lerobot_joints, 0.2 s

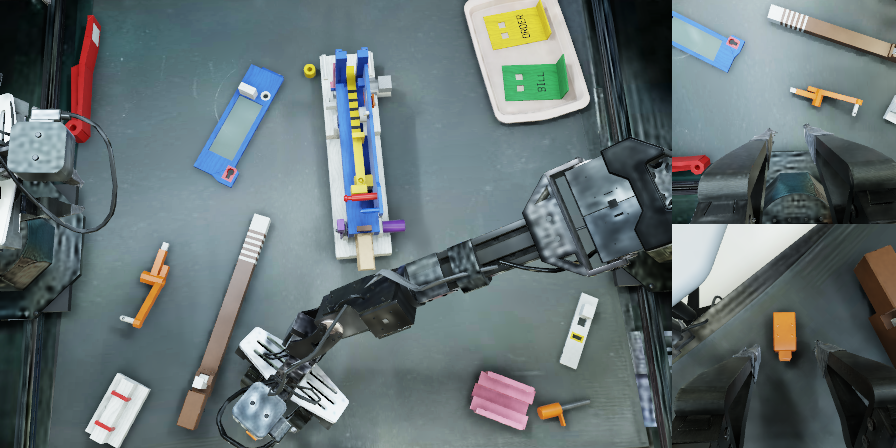R joints 15 40 -9 52 29 -74, -241 108 17, -52 46 -72, 65 76 1, 39. L joints 0 -54 44 1 74 -1, 10 296 220, 2 -43 -90, -100 -2 -1, 20. Camera -199 8 874, 24 0 -97, -4 -100 -1
{"right_j1.pos": 14.9, "right_j2.pos": 40.0, "right_j3.pos": -8.9, "right_j4.pos": 51.8, "right_j5.pos": 28.7, "right_j6.pos": -73.8, "right_grip.pos": 65, "left_j1.pos": 0.4, "left_j2.pos": -54.5, "left_j3.pos": 44.2, "left_j4.pos": 1.5, "left_j5.pos": 74.1, "left_j6.pos": -0.8, "left_grip.pos": 33}

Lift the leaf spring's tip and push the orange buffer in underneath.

{"right_j1.pos": 15.2, "right_j2.pos": 40.4, "right_j3.pos": -9.6, "right_j4.pos": 51.3, "right_j5.pos": 28.8, "right_j6.pos": -73.0, "right_grip.pos": 65, "left_j1.pos": 0.4, "left_j2.pos": -54.5, "left_j3.pos": 44.2, "left_j4.pos": 1.5, "left_j5.pos": 74.1, "left_j6.pos": -0.8, "left_grip.pos": 32}
